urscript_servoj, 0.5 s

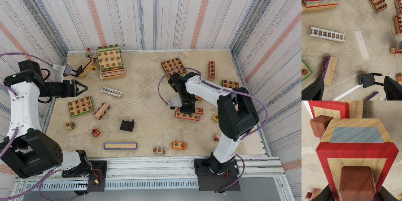R joints 29 104 72 -68 14 -49, 268 -206 61, -4 -28 -96, 98 -19 2, 31. L joints 23 80 76 -71 46 25, 296 298 236, 44 -59 -68, -27 -81 52, 70. Camera -113 -6 845, 49 0 -87, -2 -100 -1
servoj([0.5076, 1.8140, 1.2561, -1.1850, 0.2378, -0.8615]) # right
rq_move(168) # right
servoj([0.3948, 1.3996, 1.3196, -1.2443, 0.8030, 0.4299]) # left
rq_move(60) # left

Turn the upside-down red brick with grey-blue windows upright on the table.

servoj([0.5101, 1.8077, 1.2667, -1.2192, 0.2360, -0.8573]) # right
rq_move(255) # right
rq_move(59) # left
